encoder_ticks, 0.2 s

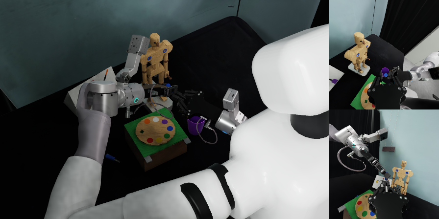R joints 15 34 -63 -105 11 -16 -32, 409 47 220, 80 58 18, 55 -82 20, 5. L joints -50 55 50 -109 -73 48 -24, 424 63 247, 24 -81 -53, -81 -47 35, 28. Camera -246 435 1118, 55 -29 -79, -46 -89 1
2213,2431,1327,854,2171,1864,1684,5,1475,2671,2616,813,1221,2595,1772,28

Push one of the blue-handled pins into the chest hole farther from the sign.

2213,2431,1327,854,2171,1864,1684,0,1476,2670,2617,812,1220,2595,1775,1
